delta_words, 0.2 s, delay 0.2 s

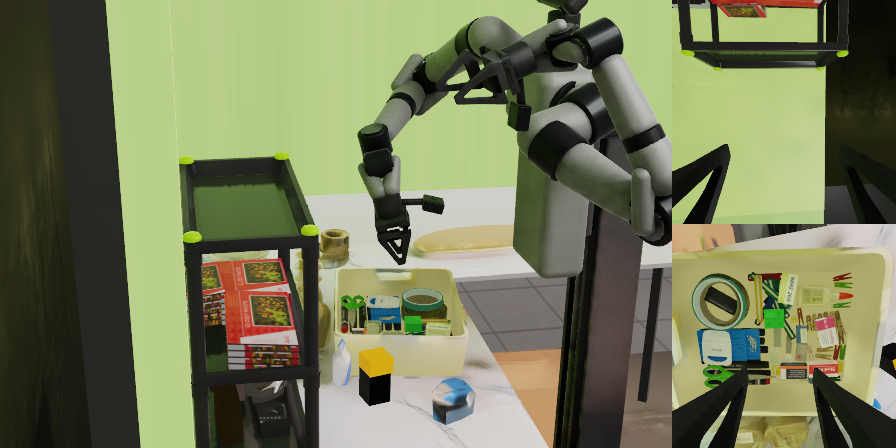R 131 799 1936, 24 97 1, -2 1 -100, 53. L 184 379 1592, -90 38 -21, 22 -2 -98, 89. Camera 1003, 0 35 94, 100 0 0

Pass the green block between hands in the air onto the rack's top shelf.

R right 11 down 55 away 6 ccw 1 open 1
